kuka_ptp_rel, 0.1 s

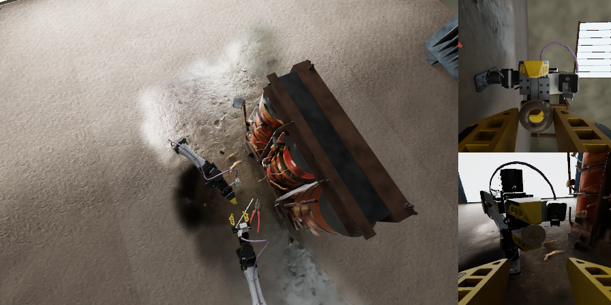R joints 78 40 15 28 -2 0, 62 -13 244, 19 98 4, 98 -19 0, 56. L joints -65 23 18 2 15 -89, 71 59 250, 18 -98 -4, 1 -4 100, 33. Camera 12 18 1395, 13 26 -96, 91 -42 1

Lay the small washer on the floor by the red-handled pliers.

R: PTP_REL {A1 -0.04, A2 -0.03, A3 0.02, A4 -0.01, A5 -0.08, A6 -0.05}
L: PTP_REL {A1 0.06, A2 0.04, A3 -0.01, A4 0.07, A5 0.09, A6 0.00}
L: GRIP(0.0)
